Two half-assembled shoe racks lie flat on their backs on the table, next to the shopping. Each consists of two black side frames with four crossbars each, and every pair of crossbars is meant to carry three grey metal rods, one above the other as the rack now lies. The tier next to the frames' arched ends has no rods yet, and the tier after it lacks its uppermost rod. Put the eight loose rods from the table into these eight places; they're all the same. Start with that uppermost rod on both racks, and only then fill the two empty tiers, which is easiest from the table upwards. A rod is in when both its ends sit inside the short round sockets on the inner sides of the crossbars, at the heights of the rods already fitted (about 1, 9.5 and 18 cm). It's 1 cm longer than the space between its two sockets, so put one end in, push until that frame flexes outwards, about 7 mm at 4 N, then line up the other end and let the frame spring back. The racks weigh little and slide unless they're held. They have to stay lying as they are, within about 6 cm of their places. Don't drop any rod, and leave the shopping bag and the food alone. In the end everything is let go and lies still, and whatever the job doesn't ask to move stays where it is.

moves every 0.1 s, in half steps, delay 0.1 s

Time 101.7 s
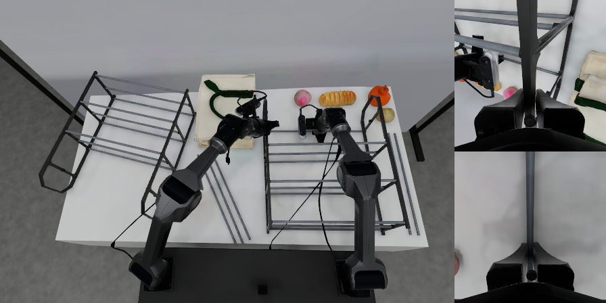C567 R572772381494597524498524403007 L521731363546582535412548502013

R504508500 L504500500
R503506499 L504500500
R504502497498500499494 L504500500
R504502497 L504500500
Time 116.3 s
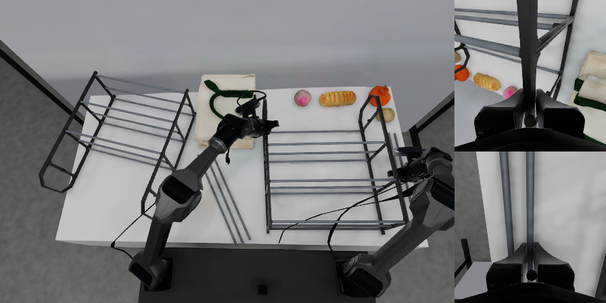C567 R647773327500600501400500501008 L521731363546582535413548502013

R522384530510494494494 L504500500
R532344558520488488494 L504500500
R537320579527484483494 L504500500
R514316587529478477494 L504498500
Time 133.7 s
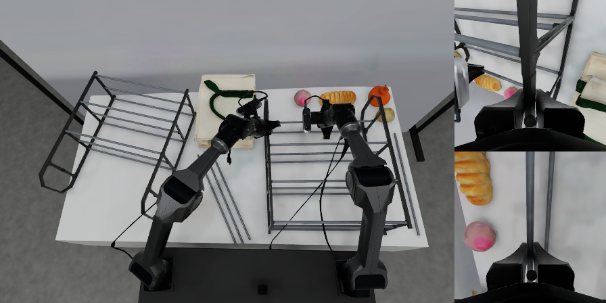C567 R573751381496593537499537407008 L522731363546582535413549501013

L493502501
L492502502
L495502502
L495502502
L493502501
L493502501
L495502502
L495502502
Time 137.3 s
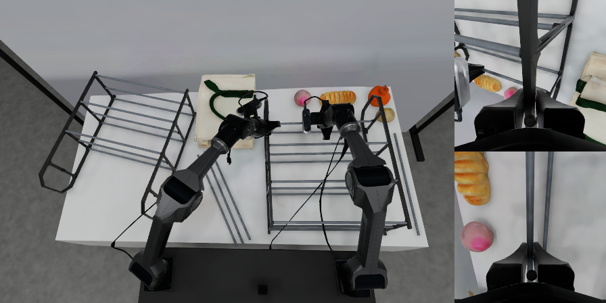C567 R573751380496593536500536407008 L522731363546582535413548502013

R500494504 L494502503
R500494504 L494502503
R500496504 L495502502
R500496504 L495502502
R501496503 L494502503
R501498503 L494502503
L495502502
L494502503
L494502503
L495500502
R508500502 L495502502
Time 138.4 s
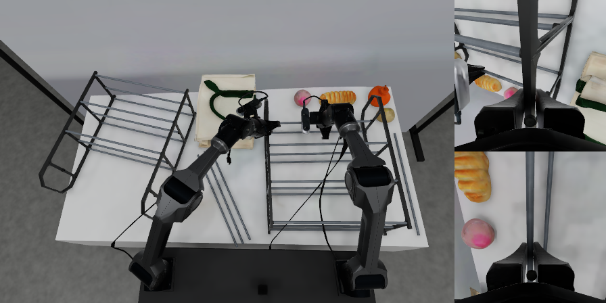C567 R571750380496593536500536407008 L522731363546582535412548502013

R510500503 L494502503
R508500502 L494502503
R504504502 L497500501500500500490
R499508502502500501494 L500498500
R497508501
R499506502
R499506502500500500519
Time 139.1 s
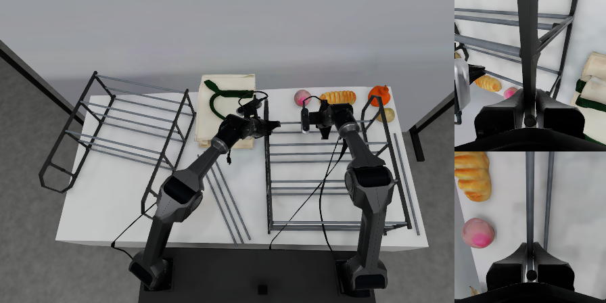C567 R571750380496593537500537407008 L522731363546582535412548502013

R499508502500500500519
R499508502500500500513
R495518493
R494520490495500502500
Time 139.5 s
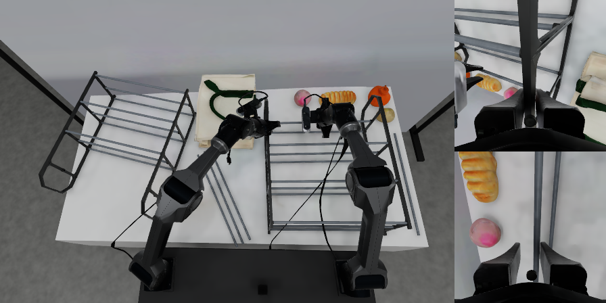C567 R572749382496592539500539408025 L522731363546582535412548502013

R493518492
R497502489
R500484487495502502500
R521466507500512504500
R539448528502520508500
R578434561509536516500
R607438576511548522500
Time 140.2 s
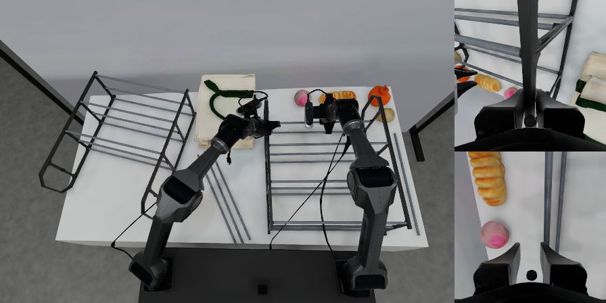C567 R577741387497590544492543410025 L522731363546582535412548502013

R619446549505552523500
R617452518502552526500
R609440468495550527500
R603428436492550527500
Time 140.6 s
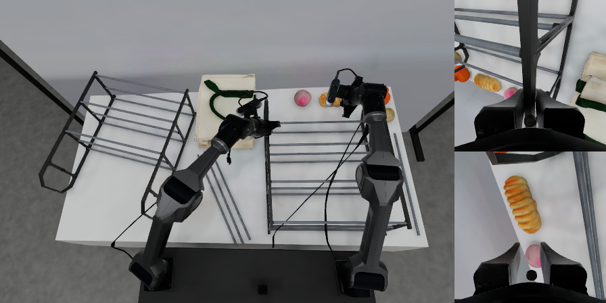C567 R598731394501587549462545419025 L522731363546582535412548502013

R603422403490550527500
R603416385493552526500
R611440380493556526500
R618462384491558525500
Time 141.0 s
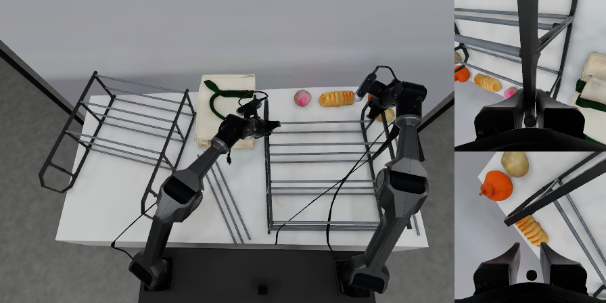C567 R617717379504589546436538433025 L522731363546582535412548502013

R617510386486558526500
R612546386480556528500
R599584385475552530500
R589604387472552530500
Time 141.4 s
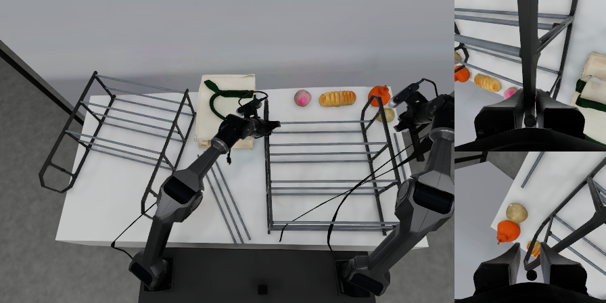C567 R638721361507593536415525454025 L522731363546582535412548502013

R575618388470550529500
R566628390469550528500
R549644393466550525500
R540650397465548518500
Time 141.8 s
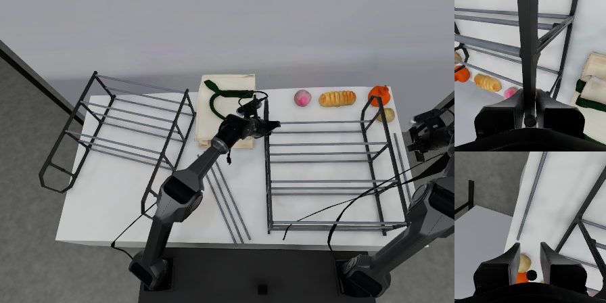C567 R649737345502598522404508474025 L522731363546582535412548502013

R522642409469540511500
R508630422471534507500
R499598447480524503500
R496572466486516501500
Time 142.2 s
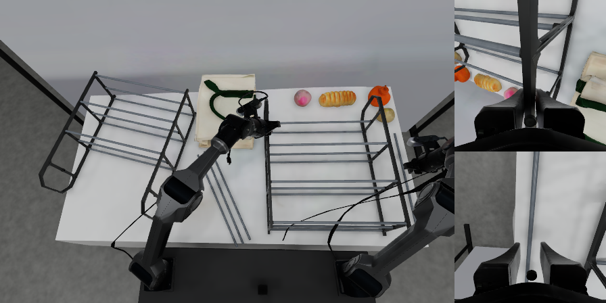C567 R653761330499600504400500496025 L522731363546582535412548502013

R496540482493508501500
R497522489495504502500
R496510491
R496508491
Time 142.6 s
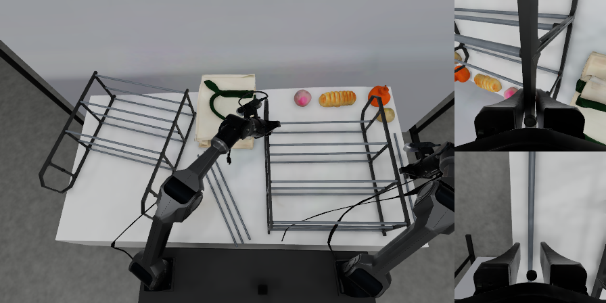C567 R653765328500600502400500499025 L522731363546582535412548502013

R495508493
R495508493
R495506493
R497504494
R497502496
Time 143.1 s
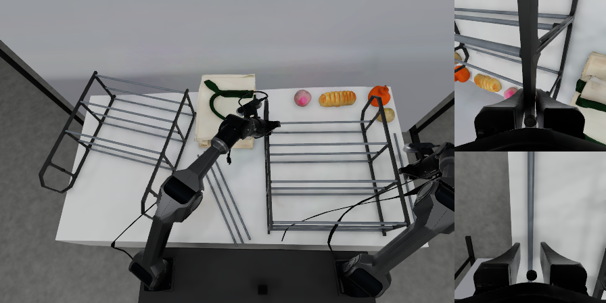C567 R653765328500600501400500500025 L522731363546582535412548502013

R497502496
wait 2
R499512497
R499524497
R501534498
R500536500
R503528504
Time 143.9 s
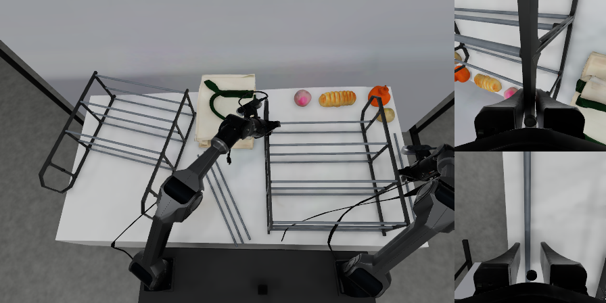C567 R652770326498600499400498500025 L522731363546582535412548502013

R504520505
R506514506
R506510506
R504508505
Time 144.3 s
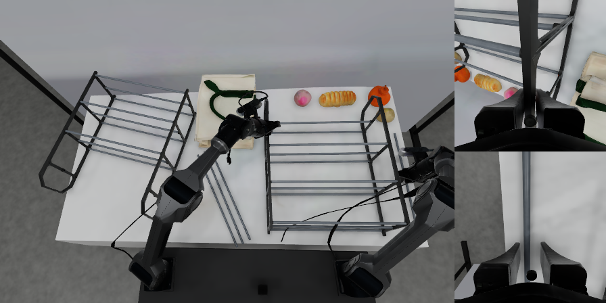C567 R652773327498600499400498500025 L522731363546582535412548502013

R504506505
R504504505504500497476
R504504505504500497476
R503504504503500499489
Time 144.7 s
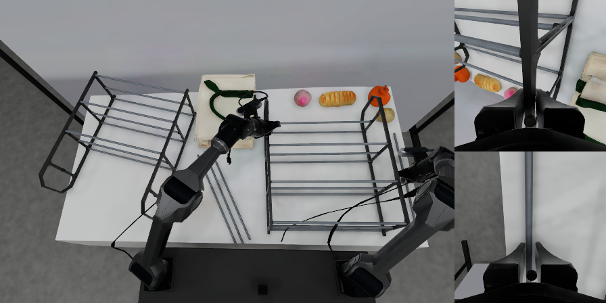C567 R652773327499600499400499500008 L522731363546582535412548502013

R503504504503500499494
R503504504503500499494
R503504504503500499494
R503504504
R504504502
R504504502
R504504502
R502504501
